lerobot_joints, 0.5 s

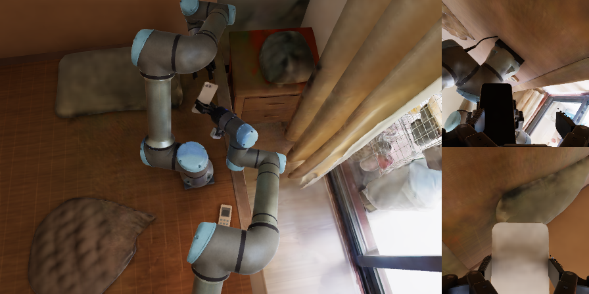R joints 155 -35 64 -171 -47 18, 89 595 201, -39 81 -43, -76 -3 65, 72. L joints 156 -59 84 -46 -110 132, 114 718 195, -5 -94 -34, 76 18 -62, 88. Camera 29 -19 1284, 8 35 -93, 98 -22 0
{"right_j1.pos": 155.3, "right_j2.pos": -35.3, "right_j3.pos": 63.6, "right_j4.pos": -171.3, "right_j5.pos": -46.5, "right_j6.pos": 18.4, "right_grip.pos": 82, "left_j1.pos": 156.0, "left_j2.pos": -58.7, "left_j3.pos": 83.7, "left_j4.pos": -45.9, "left_j5.pos": -109.7, "left_j6.pos": 132.2, "left_grip.pos": 100}

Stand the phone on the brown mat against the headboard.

{"right_j1.pos": 156.0, "right_j2.pos": -20.2, "right_j3.pos": 51.4, "right_j4.pos": -185.1, "right_j5.pos": -43.3, "right_j6.pos": 20.9, "right_grip.pos": 35, "left_j1.pos": 155.5, "left_j2.pos": -60.4, "left_j3.pos": 89.2, "left_j4.pos": -48.9, "left_j5.pos": -109.9, "left_j6.pos": 132.9, "left_grip.pos": 100}
